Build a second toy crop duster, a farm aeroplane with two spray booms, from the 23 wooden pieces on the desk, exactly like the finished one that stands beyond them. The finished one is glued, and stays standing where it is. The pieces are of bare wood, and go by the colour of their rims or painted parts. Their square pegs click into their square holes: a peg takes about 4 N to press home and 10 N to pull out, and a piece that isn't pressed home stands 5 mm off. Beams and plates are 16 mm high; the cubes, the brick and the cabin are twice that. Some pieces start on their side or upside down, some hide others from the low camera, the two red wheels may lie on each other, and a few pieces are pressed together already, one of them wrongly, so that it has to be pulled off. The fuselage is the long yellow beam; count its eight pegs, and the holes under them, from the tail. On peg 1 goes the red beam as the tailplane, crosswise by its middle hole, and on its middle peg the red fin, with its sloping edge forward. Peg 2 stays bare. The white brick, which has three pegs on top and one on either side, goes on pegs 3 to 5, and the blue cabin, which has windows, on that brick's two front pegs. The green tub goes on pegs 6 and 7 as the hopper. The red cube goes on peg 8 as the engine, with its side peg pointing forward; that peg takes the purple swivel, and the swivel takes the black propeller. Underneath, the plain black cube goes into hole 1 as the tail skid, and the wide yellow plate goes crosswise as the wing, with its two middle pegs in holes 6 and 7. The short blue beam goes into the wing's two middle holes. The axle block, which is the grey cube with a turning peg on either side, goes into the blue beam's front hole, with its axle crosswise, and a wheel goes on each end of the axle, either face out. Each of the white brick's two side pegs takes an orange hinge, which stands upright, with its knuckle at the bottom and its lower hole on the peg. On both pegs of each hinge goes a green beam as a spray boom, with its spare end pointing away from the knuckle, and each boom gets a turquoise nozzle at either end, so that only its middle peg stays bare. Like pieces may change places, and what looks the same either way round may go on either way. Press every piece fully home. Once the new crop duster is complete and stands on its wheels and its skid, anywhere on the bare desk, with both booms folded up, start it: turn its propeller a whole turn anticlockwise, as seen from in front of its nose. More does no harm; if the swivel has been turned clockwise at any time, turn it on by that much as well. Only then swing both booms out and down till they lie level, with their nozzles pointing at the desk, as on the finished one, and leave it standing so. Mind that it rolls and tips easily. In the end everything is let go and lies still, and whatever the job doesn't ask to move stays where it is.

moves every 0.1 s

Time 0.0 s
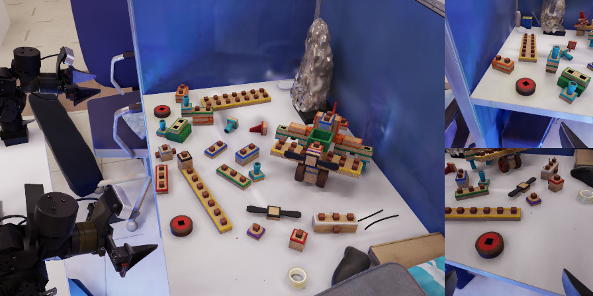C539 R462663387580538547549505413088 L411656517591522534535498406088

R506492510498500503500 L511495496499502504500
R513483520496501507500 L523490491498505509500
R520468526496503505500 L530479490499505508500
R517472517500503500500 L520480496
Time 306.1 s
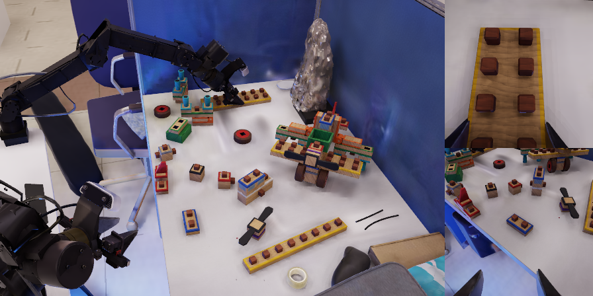C539 R455653381554542573580500440045 L516686542568571520527500404063

hold
hold
hold
L499484500
L499468500
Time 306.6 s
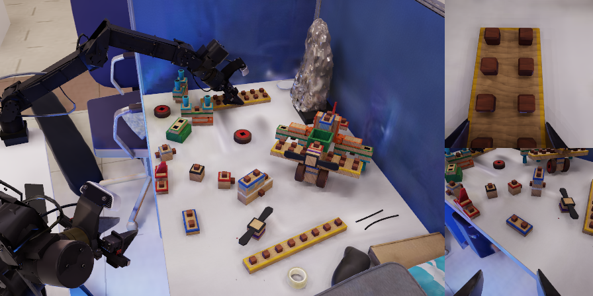C539 R455653381554542573580500440045 L516685542566572519527500404063

L498453493
L497440487
L495435477
L493436471
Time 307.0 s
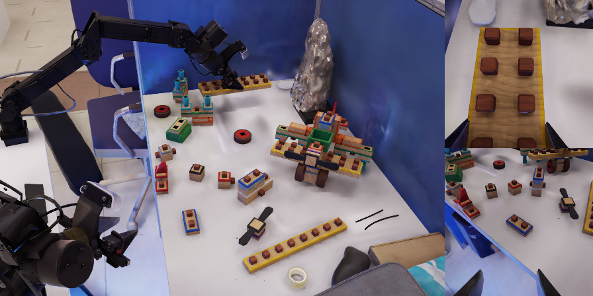C539 R455653381554542573580500440045 L515667537567572519527500404063

L490441465500501499490
L487444463
L487456464
L488465467
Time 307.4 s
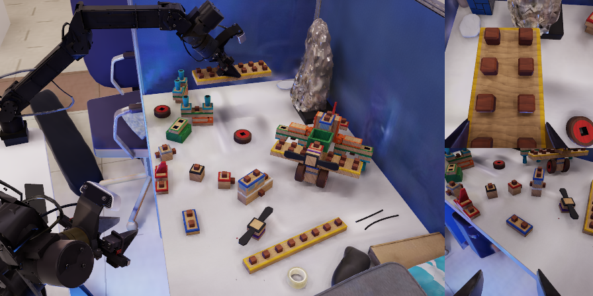C539 R455653381554542573580500440045 L511650522568572518525500403063

L489473470
L492483481
L491485479501500499490
L489485475
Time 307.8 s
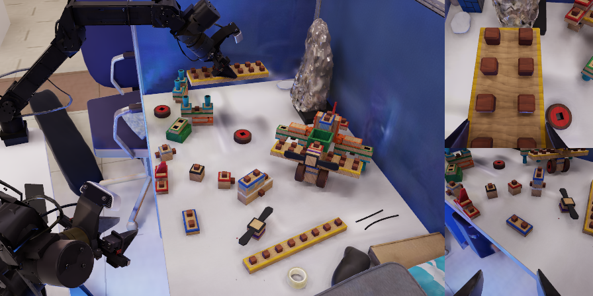C539 R455653381554542573580500440045 L508646514566573518525500403063

L490481467
L495481474500500496490
L493485476
L491488474500499498490
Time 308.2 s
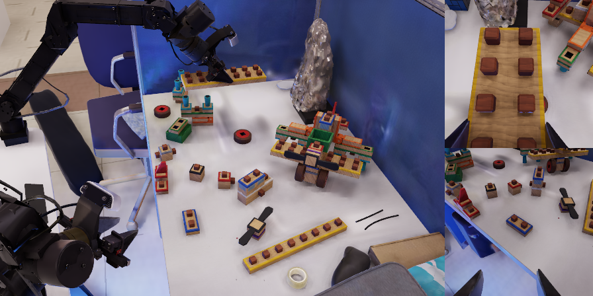C539 R455653381554542573580500440045 L505643501567572517524500403063

L490487469
L493487473
L491490475
L489493475501499499490
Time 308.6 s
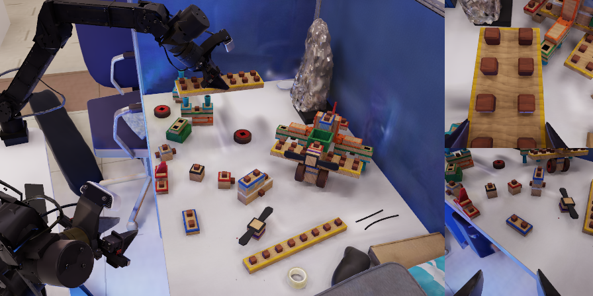C539 R455653381554542573580500440045 L502641490568572515523499403063

L488492470
L492491474
L492493475500500498490
L490495475
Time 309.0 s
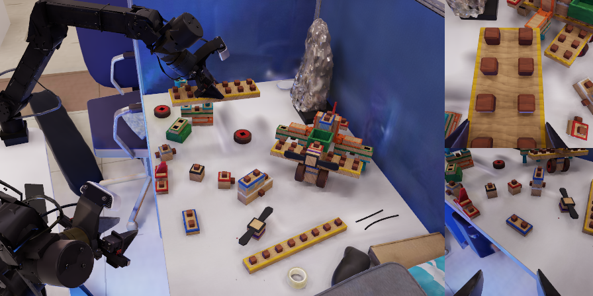C539 R455653381554542573580500440045 L498641478568572516522500403063

L489495470
L492493475
L492496476500500499490
L491498476
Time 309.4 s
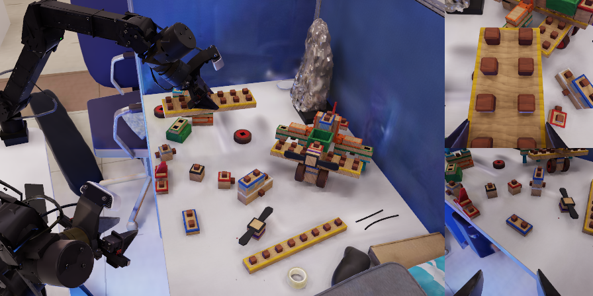C539 R455653381554542573580500440045 L496641467568572514521499402063

L489500471
L492500474
L493505476
L493507476501499499490
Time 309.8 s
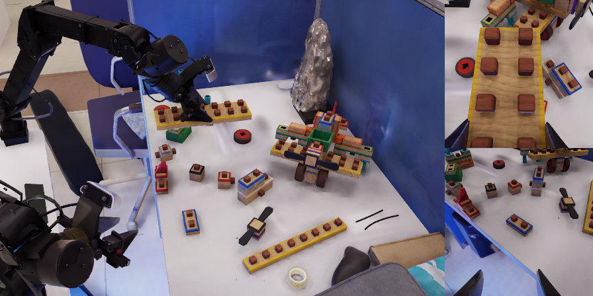C539 R455653381554542573580500440045 L492642455568572514521499402063

L491508472
L493506476
L494510478
L495514479
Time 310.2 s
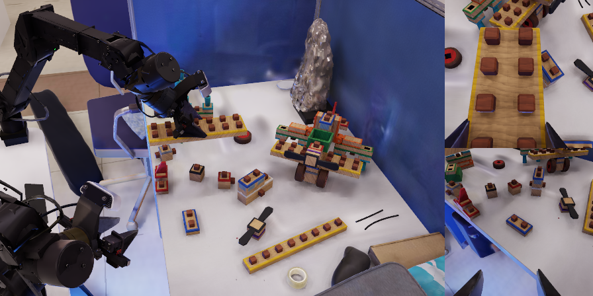C539 R455653381554542573580500440045 L488646445568572513520499402063

L493519474
L494514479
L496515484501499498490
L498520486501499498490
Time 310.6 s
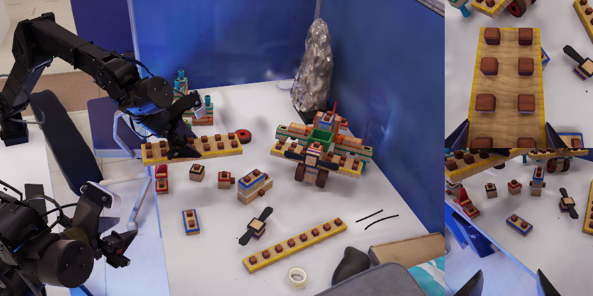C539 R455653381554542573580500440045 L486653436568572513519499402063

L497525482
L496520484
L497515488
L500511493501498497490
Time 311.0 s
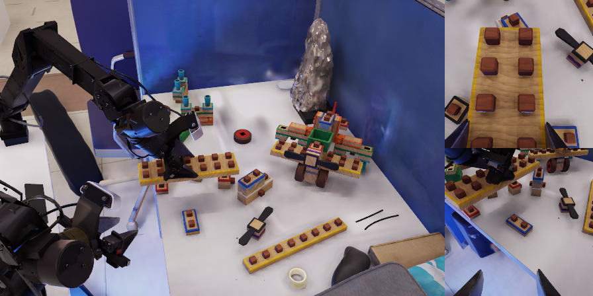C539 R455653381554542573580500440045 L484661430568572512518499402063

L500512494501498498490
L499511494
L499508495
L500506497502499498490
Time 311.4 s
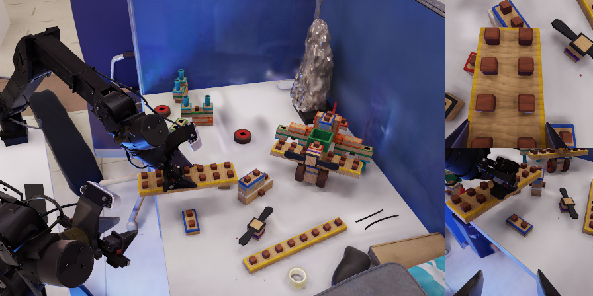C539 R455653381554542573580500440045 L483666427568572512519499402063

L500505498502499498490
L500505499
L500504499
L499504498
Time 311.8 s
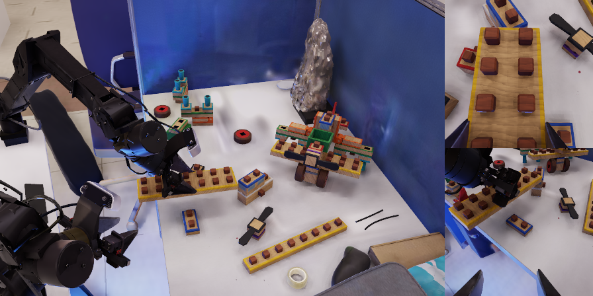C539 R455653381554542573580500440045 L483669425569572512518499402063

L500503499
L500500501
L501498503
L501498504
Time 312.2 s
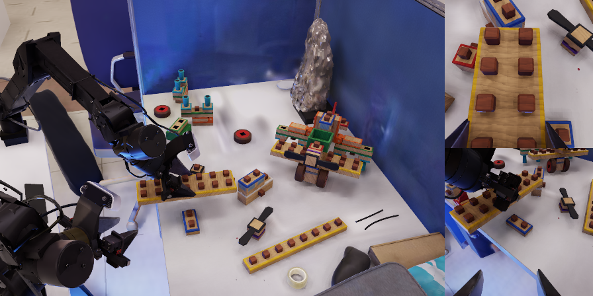C539 R455653381554542573580500440045 L482670424569572512518499402063

L501498504
L501497504
L501497503
L501497501
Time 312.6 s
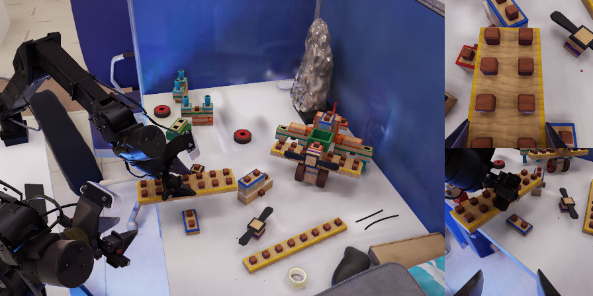C539 R455653381554542573580500440045 L482670425569571514519500402063

L501498501
hold
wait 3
L502504491
L503509483
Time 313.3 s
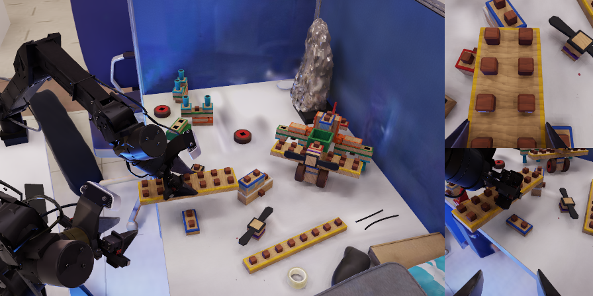C539 R455653381554542573580500440045 L484669423570570514520499402063

L502515478
L499519479
L499515485
L500511490
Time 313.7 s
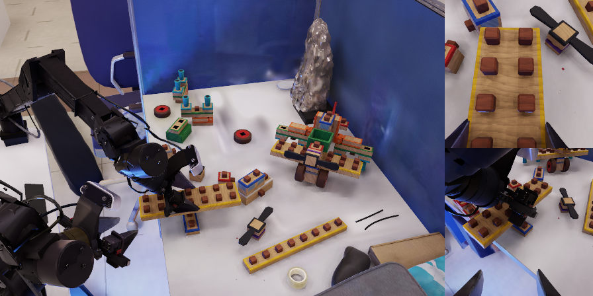C539 R455653381554542573580500440045 L484673417570570513519500402063

L501509492
L500510492
L499510493
L498510493
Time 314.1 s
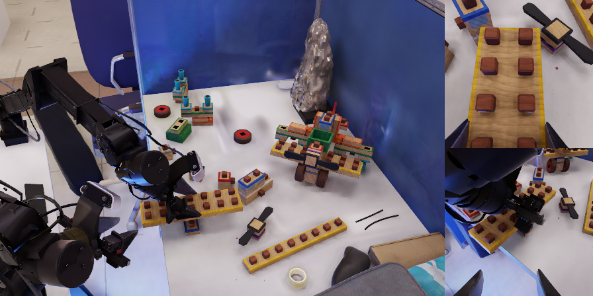C539 R455653381554542573580500440045 L485675413570570513519499402063

L498508495
L498509497
L499510499
L499509499
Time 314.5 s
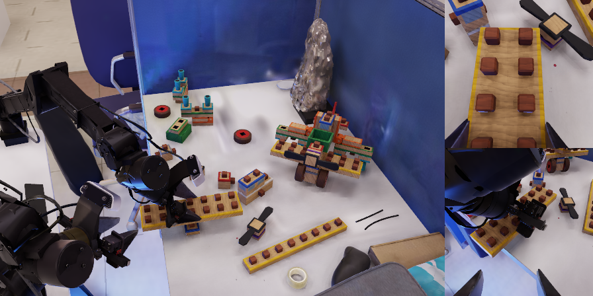C539 R455653381554542573580500440045 L485677412570570514519500402063

L499506499
L499504499
L499503499
L499503499
L499503500
L499503499
L499503500
L499503500
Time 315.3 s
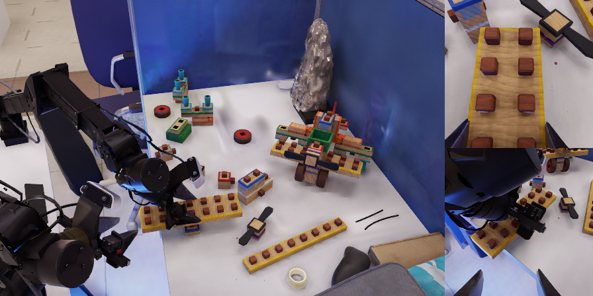C539 R455653381554542573580500440045 L485678412570570514519500402063

hold
hold
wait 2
L499502500
L499502500
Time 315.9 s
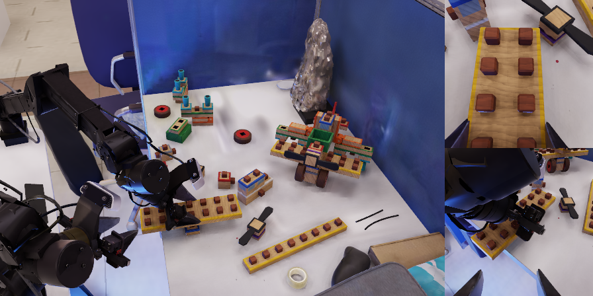C539 R455653381554542573580500440045 L485679412569571514519501402063

L499502500
hold
L500499500
L501498500
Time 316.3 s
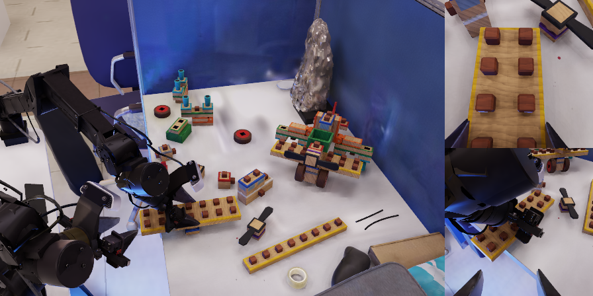C539 R455653381554542573580500440045 L484681412569571514519501402063

L501498500
L501498500
L501499500
L501501500
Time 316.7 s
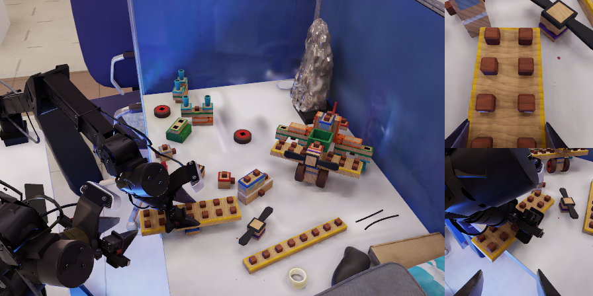C539 R455653381554542573580500440045 L484681412569571514519501402063

L500502500
hold
hold
hold
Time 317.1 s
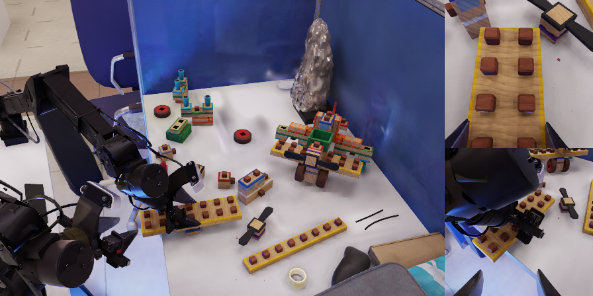C539 R455653381554542573580500440045 L485681412570570515520501402063

hold
L498507501500501503490
L497513501500501504490
L495517502501502506490
L493522502502502507490
L492525503502502508490
L491527503503502508490
L490529503503502509490
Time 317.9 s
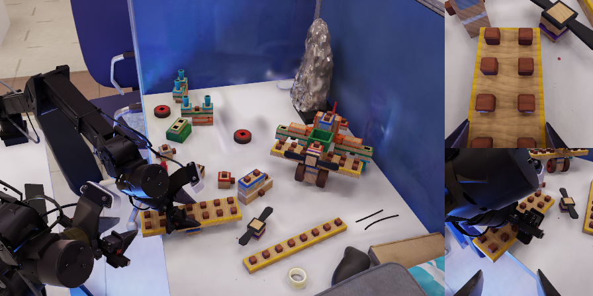C539 R455653381554542573580500440045 L485682412570570515520501402063

L489530504503502509490
L490526504503502509490
L491523503502502508490
L494515503501502506490
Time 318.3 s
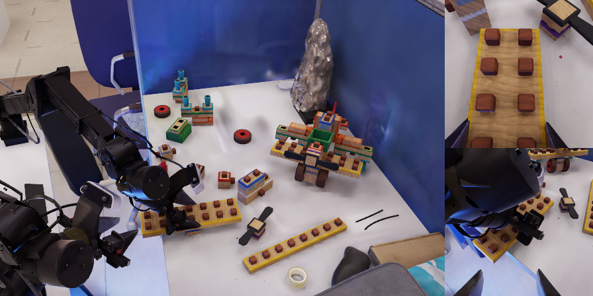C539 R455653381554542573580500440045 L485682412569570515520501402063

L497507501500501503490
L498503501500501502490
L500499500499501501490
hold
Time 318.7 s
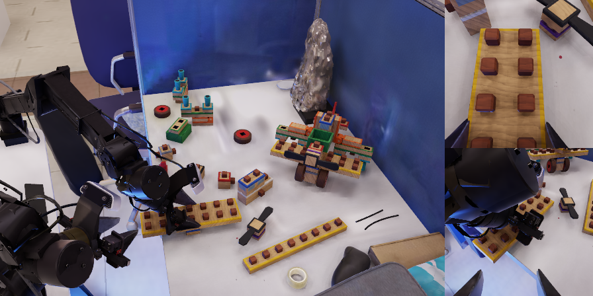C539 R455653381554542573580500440045 L485682412570570515520500402063

hold
hold
hold
hold
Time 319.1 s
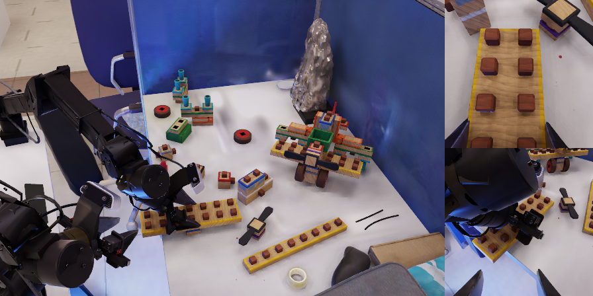C539 R455653381554542573580500440045 L485682412569571514520500402063

hold
hold
L500500500500500500515
L500500500500500500515
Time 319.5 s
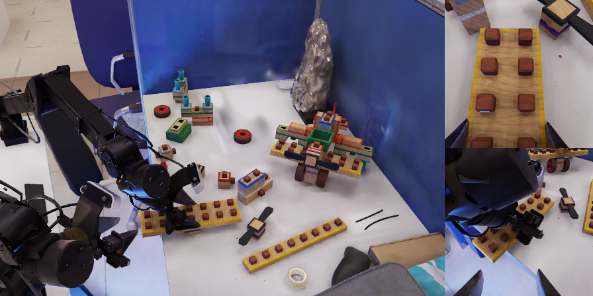C539 R455653381554542573580500440045 L485682412569571514519500402069

L500500500500500500513
hold
hold
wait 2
L494492498
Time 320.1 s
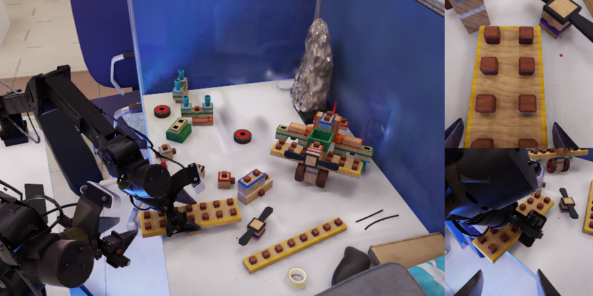C539 R455653381554542573580500440045 L484683412568572514519500402076

L488485498
L479472495
L473463494
L481474497
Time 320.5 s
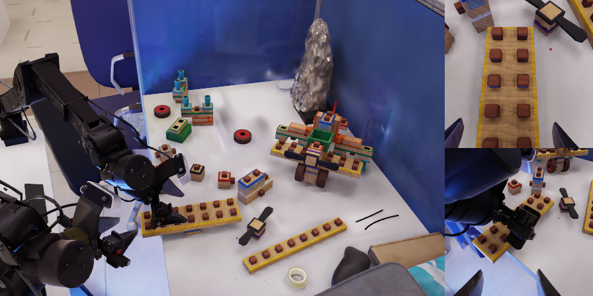C539 R455653381554542573580500440045 L477673410569571513518500402076

L492490500
L500502504
L501503505
L501502503
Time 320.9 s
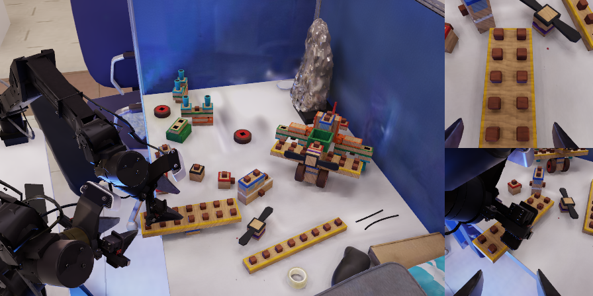C539 R455653381554542573580500440045 L476671410569571513519500402076

L501502502
L501502502
hold
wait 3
R508496500498502503500 L495497513
